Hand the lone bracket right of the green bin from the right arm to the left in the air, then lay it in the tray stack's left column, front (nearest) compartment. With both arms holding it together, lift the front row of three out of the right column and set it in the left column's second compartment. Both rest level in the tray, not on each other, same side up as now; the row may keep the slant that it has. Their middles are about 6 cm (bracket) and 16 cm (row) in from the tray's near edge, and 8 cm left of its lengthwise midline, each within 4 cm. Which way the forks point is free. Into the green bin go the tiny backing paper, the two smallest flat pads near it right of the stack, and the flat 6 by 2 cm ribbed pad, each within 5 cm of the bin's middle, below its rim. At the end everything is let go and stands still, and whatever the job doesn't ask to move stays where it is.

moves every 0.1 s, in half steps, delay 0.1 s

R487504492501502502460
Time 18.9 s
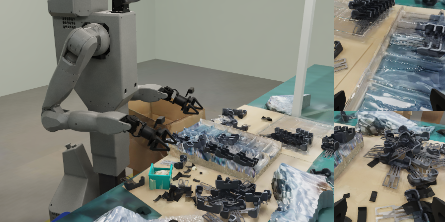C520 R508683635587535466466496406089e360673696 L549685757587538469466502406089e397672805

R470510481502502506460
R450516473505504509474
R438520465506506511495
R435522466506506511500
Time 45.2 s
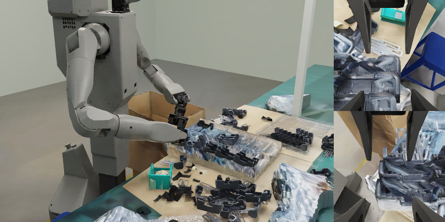C520 R509701695490547588596527496049e419645606 L511699707481557420404474505049e472657847

R499502503499500498460 L504502499502500499460
R501500502500500500465 L502500499502500499465
R503500501500502500474 L497500499500500500474
R503500501499502498474 L497500499500500500474
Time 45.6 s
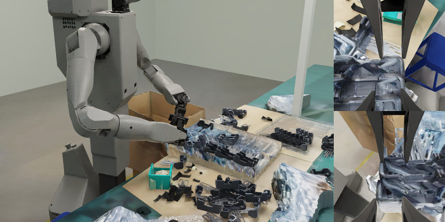C520 R509701696490547588596526497026e419645606 L512700707482557420403475504026e472657847

R503500501499500498474 L498500501500500500474
hold
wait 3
R501484502 L502484499
R501468502 L502468499
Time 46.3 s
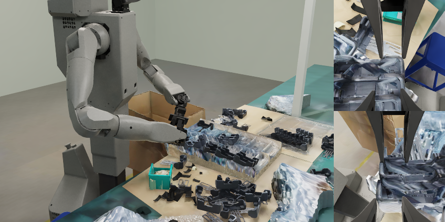C520 R509701696490547587596526497026e419645606 L511700707482558420403475504026e472657847

R499446503 L503446501
R504426501502502499490 L503428501498502501490
R521430512502508499490 L523432511498510501490
R535444521502514499490 L540446522497516499490
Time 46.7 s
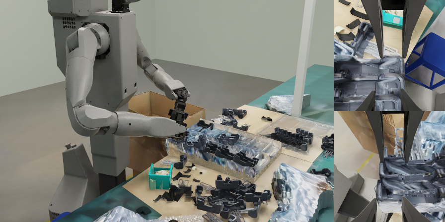C520 R509693697491548587596527495026e418643604 L512691708480559422404474505026e474655848

R547466536502520499490 L556466531497520499490
R551482541502522499490 L562482537498522501490
R552490543503524501490 L565490538498524501490
R552492543503524501490e510540539 L563494539498524501490
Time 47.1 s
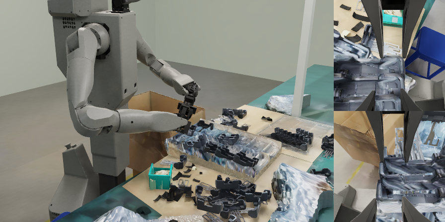C520 R519687705505548587594527479026e421646608 L523686715467558426406474521026e486648849

R552494543503522501490e511542543 L567494538500524500490
R554494544503524501490 L567494538500524500490
R554492549503522501490 L567494539501524502490
R555490546502522499490 L569494539500522500490
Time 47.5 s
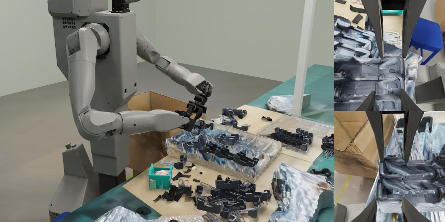C520 R528687712517548586589529466026e422652614 L534686722456558431410473534026e494644847

R555490546502522499490 L567492538498524501490
R555492546504522501490 L566494536498524501490
R555496546503522501490 L566496536501524502490
R557494547502522499490 L566494536501524502490
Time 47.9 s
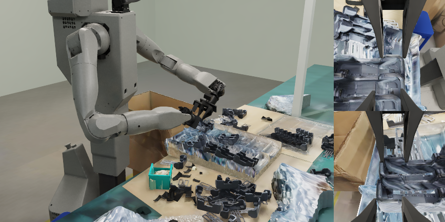C520 R540687722533549581581530450026e427660625 L548686731443557441418472550026e504641840

R552508543502520499490 L558510532498522501490
R543524536502516499490e511532560 L547524525498518501490
R523522522503508501490 L528522513501510502490e528486477
R504528511 L510528503e520484491
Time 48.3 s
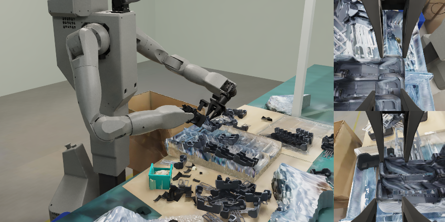C520 R548691729542549576574530440026e430665635 L557690736436557448425471560026e510639834

R499528504 L504526499
R506524500 L506524500
R504520501 L502522499
R501516502 L499518498
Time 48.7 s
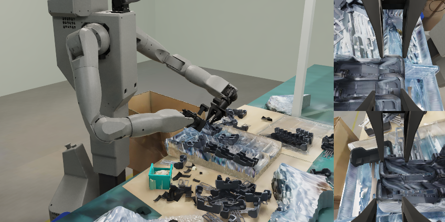C520 R549696729542549576574530440026e429666637 L558695737436558449426471560026e512638832

R498514501 L499514496e511486500
R498514501 L501512497e514482503
R503510501 L501512502
R506506500 L506504498
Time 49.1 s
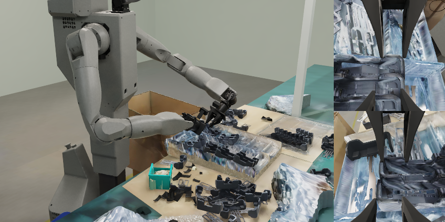C520 R548701729542549577574530440026e429667637 L557699737436557449426470560026e513638832

R504506499 L501510497
L501506497
Le506492500
Le507490502
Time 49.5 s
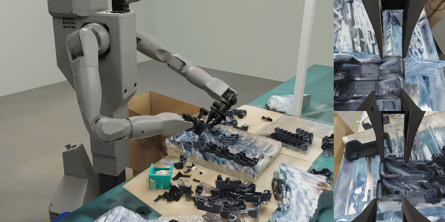C520 R548701729542549577574530440026e429667638 L557700737436557449426470560026e513637831

hold
L501498497
L501498497
hold
R500500500500500500518 L499500498497500499516
R500500500502500499518 L499498498498500501516
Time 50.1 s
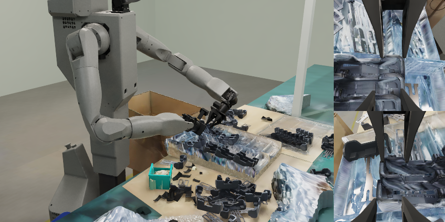C520 R549701729543548577575529440026e429667638 L558700736436557449426471560026e514636831

R500500500502500499517 L500500500500500500515
hold
hold
hold
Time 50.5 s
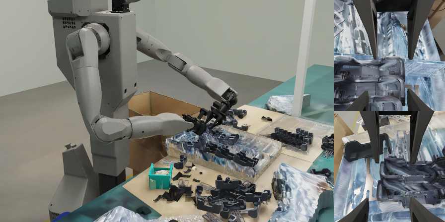C520 R549701729543548577575529440043e429667637 L558699736436557448426471561041e514636832

hold
R497486491 L507486508
R491474480 L514474514
R486456467 L523460523
R481450454 L532448531
R478456444496500501488 L537444538499490498500e507456538
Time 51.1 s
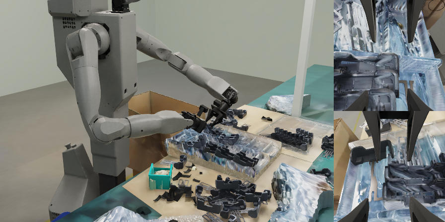C520 R547693724543547577575529440043e427665633 L560695740435557449426470561041e514633835

R475462443492498503488 L533450545499482498500e500454553
R479480435488496502493 L530460559502476499500
R482488428485496501500 L530464566502472499500
R490496421482496502500 L521472565500470500500
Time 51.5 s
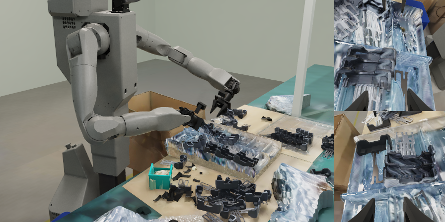C520 R543689713540552575575528441030e423660624 L568684748445557439417472549041e513626844

R490500421480496503500 L517476564501470502500
R493502422480496503500 L517476564501470502500
R488502426480496503500 L519474563503472501500
R486506424480496503500 L510484541503484501500
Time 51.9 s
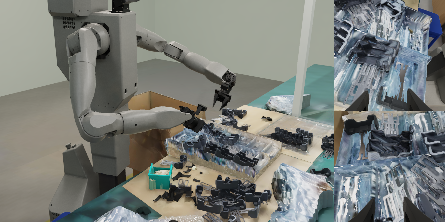C520 R541689698537563569576522439030e422653615 L571679759458556429409472531041e508621854

R487504424480494503500 L502496518
R489504423480496503500
R491502422480496503500 L496502495
R490502421480496503500e496450455 L497502497
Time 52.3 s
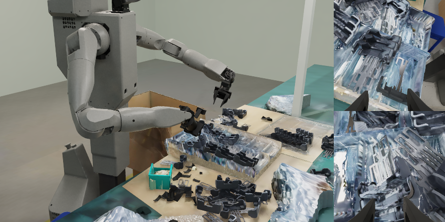C520 R538690684533572561578516440030e421645607 L572678762460557428408472529041e506619858

R489504421480496503500e497448456
R492502420482496502500
R494504419482496502500
R495524432484498502500
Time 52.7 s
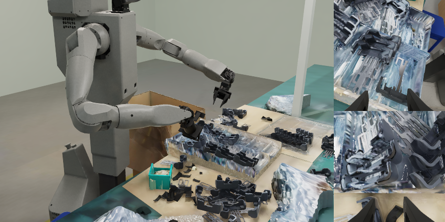C520 R536692671529580553580511441030e420638601 L572678762460557428408471528041e506619858

R493544445485498501500
R491562469492498503500
R493572488
R498568501
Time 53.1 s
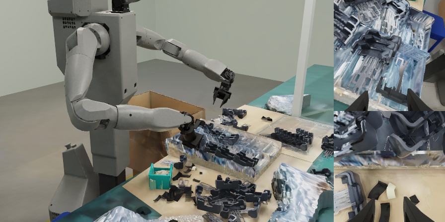C520 R535702662528583548580507441030e420636599 L572678762460557428409471528041e506619857

R496560508
R496550506
R499528503
R500522500
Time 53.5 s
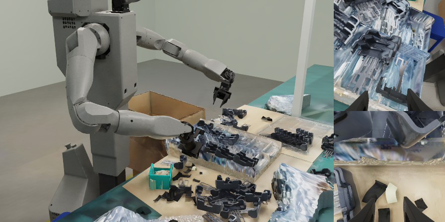C520 R534711662527583548581508441030e420639602 L572678762460557428409471528041e506619857

R500522500
R498526501
R494526502
R495522504
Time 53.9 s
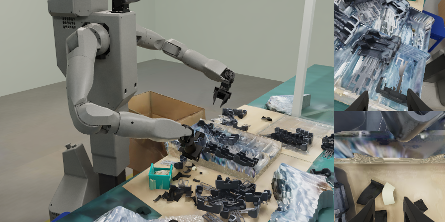C520 R535715662527583548581508441030e421640603 L572678762460557428409471528041e506619857

R497520503
R498518501
R499518503
R499512503
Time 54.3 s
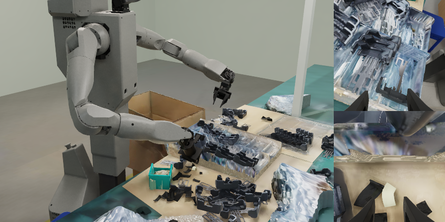C520 R535718662527583548581508441030e421641604 L572678762460557428409471528041e506619857

R497506503
R496504501
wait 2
R497524499498502501500
R495546498498506501500
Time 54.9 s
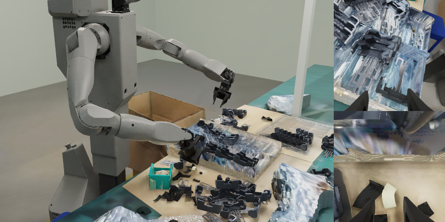C520 R535719662528583548580507441030e421642605 L572678762460557428409471528041e506619857

R492544501
R490532508
R501514508
R508506505
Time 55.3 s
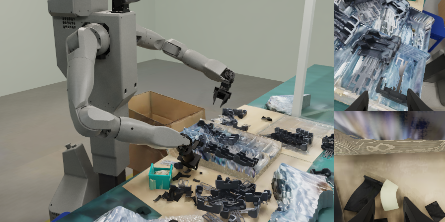C520 R534725662528584547579508439030e420645606 L572678762460557428409471528041e506619857

R509506512
R507506514
R507504508
R504504505
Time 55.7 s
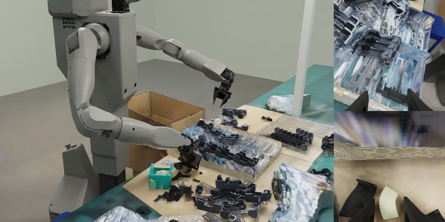C520 R535726664528584547579508439030e422645607 L572678762460557428409471528041e506619857

R501504502500500500495
R501504502500498500495
R499504503500498500490
R501502502498500501490
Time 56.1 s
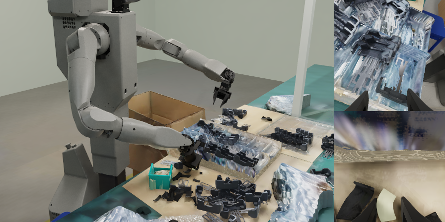C520 R536726664528584547579508440022e422646608 L572678762460557428409471528041e506619857

R501502502497500499490
R502502499499500498491
R502502499499500498495
R500502500500500500495
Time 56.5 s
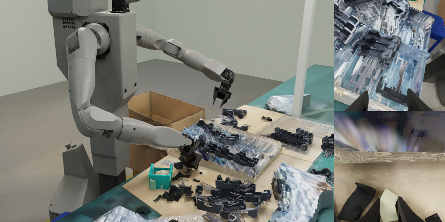C520 R536726664528584547579508440018e422646608 L572678762460557428409471528041e506619857

R499494498500502500495
R499484498500502500505
R499462498
R498442501
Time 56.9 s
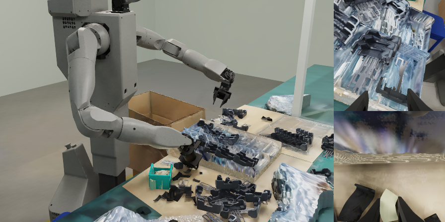C520 R535725665528584547579507439018e422645607 L572678762460557428409471528041e506619857

R501454497
R507474489
R504488494
R501494497
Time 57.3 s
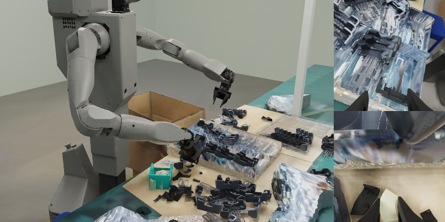C520 R536719665529584546579506439018e421643606 L572678762460557428409471528041e506619857

R499494498
R499494498
R500496500
hold
hold
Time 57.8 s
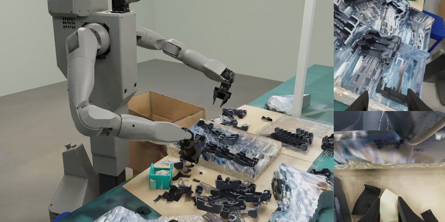C520 R536719665528584547579507439018e421643605 L572678762460557428409471528041e506619857

R497482499
R497468499
R484454486498510501500
R474450475496518501500
R454462468495524504500
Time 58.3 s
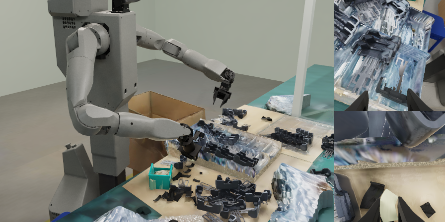C520 R534710663531584545575507434018e417641603 L572678762460557428409471528041e506619857

R436484464496528506500
R427494469496530508500
R426496471497528510500
R430492472497528510500
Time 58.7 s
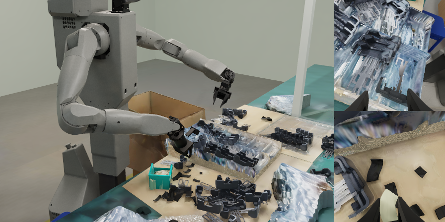C520 R523706656536587535559508420018e404638599 L572678762460557428409471528041e506619857

R436486470496528508500e436472483
R434488471496528506500e439466479
R433488467496528508500
R437486465496530506500
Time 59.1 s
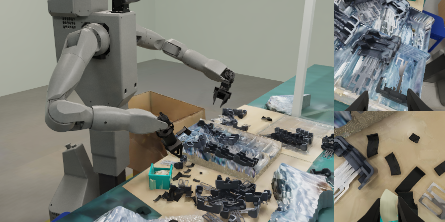C520 R514703650539588526543507410018e394634597 L572678762460557428409471528041e506619857

R433490469496528508500
R428504477499528509500e453452481
R429514475497528510500e460444476
R457526475496516506500
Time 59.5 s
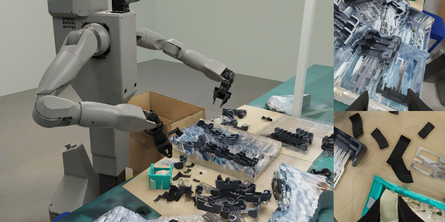C520 R499703644538591515519508402018e383629595 L572678762460557428409471528041e506619857

R491530480495508498500
R496540495
R493530505e508498497
R493526505e511492494
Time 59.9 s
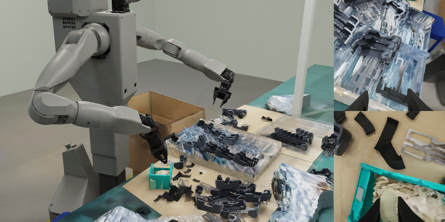C520 R498707640540591511516505401018e381626594 L572678762460557428409471528041e506619857

R507514495
R517506483
R507512491
R502514499
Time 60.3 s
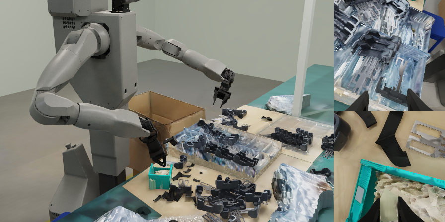C520 R498711640539591511516505401018e382626594 L572678762460557428409471528041e506619857

R500516500e511496496
R501518502e513496495
R508508497
R516496490499502496515
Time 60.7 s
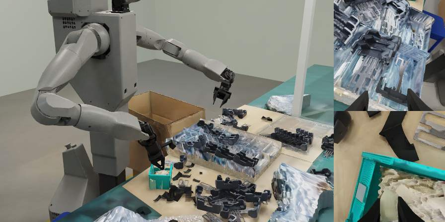C520 R496715642538592512516506402018e383626593 L572678762460557428409471528041e506619857

R509496495499502498515
R503500497500500500511
hold
R504500499
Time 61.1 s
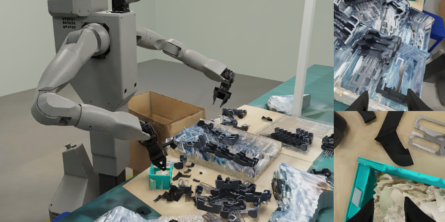C520 R497715641539591512516506401032e384626593 L572678762460557428409471528041e506619857

hold
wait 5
R500482500
R499466498
R504442501
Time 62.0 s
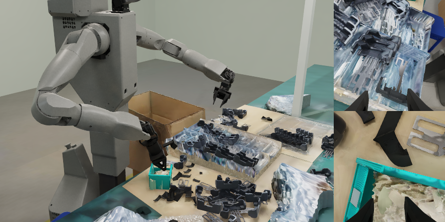C520 R497712642539591512516506401032e384625593 L572678762460557428409471528041e506619857

R508430497
R530442506499504496500
R550462514501508496500
R563490526502510495500e551536511
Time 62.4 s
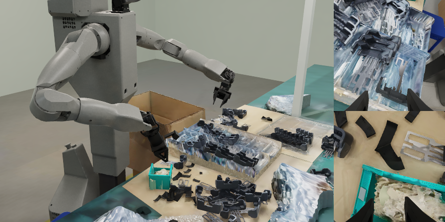C520 R502701640541591508512503401032e386624592 L572678762460557428409471528041e506619857

R570506534504508494500e559544515
R576510523502510495500
R584504521502512493500
R577506525502510493500
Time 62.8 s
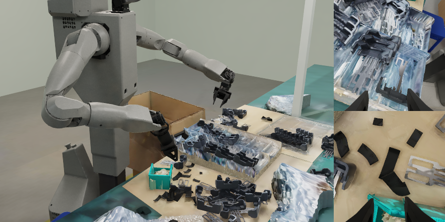C520 R516703644544590506506504400032e396632595 L572678762460557428409471528041e506619857

R570512530502510495500e561536523
R570512528502510495500e565528521
R576506523502510495500
R583502519502510493500
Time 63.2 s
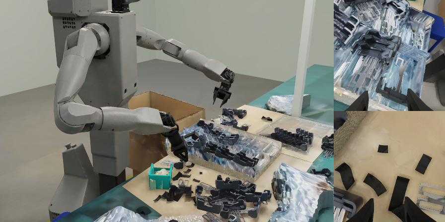C520 R526707648546589505500505400032e405639600 L572678762460557428409471528041e506619857

R575508526502510493500
R544506522503506497500
R532516518503504497500e535504509
R529526511e534500505
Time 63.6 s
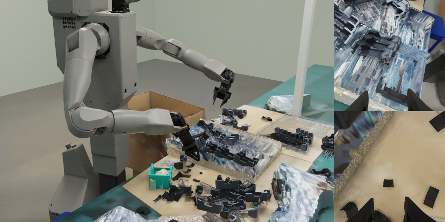C520 R539708652549587503494506400032e415645606 L572678762460557428409471528041e506619857

R532524501499504498500
R525518499
R510520509
R503520508
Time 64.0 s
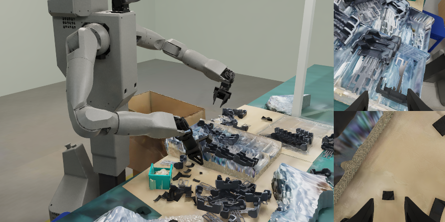C520 R543713652551586502492507401032e419645607 L572678762460557428409471528041e506619857

R499522503
R499520503e508494497
R498518505e507494495
R499516503
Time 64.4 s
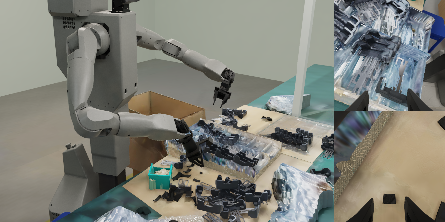C520 R543717653550587501492506400032e420646607 L572678762460557428409471528041e506619857

R505508496
R504506499
hold
hold
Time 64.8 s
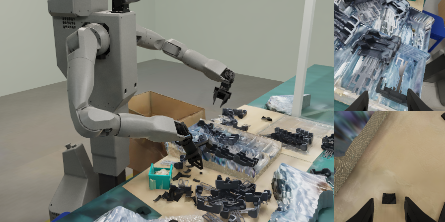C520 R543719652550587501492506401032e420646607 L572678762460557428409471528041e506619857

hold
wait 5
R500522500
R502544499
R498544501
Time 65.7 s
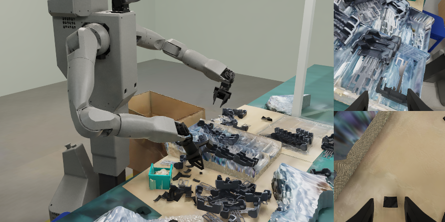C520 R544721652551586501492506401032e421646608 L572678762460557428409471528041e506619857

R495530504
R496516501
R498512501
R497514499
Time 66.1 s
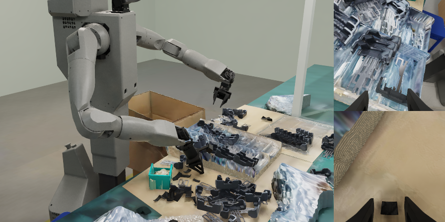C520 R544725652551586502492507401032e421648609 L572678762460557428409471528041e506619857

R496516501
R495514504
R495512504
R494510502501500502495
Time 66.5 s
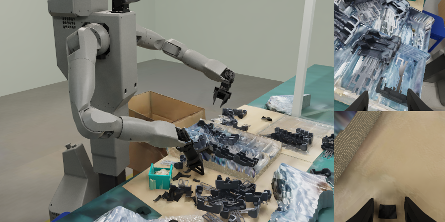C520 R544726652551586501492506401032e422648610 L572678762460557428409471528041e506619857

R494510502501500502495
R494508502501500502490
R494508500501500502490
R494510500501500502490
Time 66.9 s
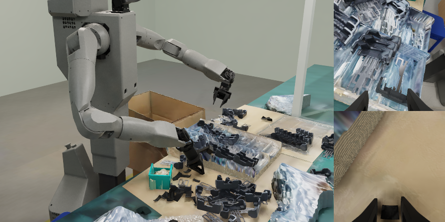C520 R545726653551586503493508401019e422648610 L572678762460557428409471528041e506619857

R492508496498502501490
R494508494498502501491
R494508494499502503492
R494508494499500503495
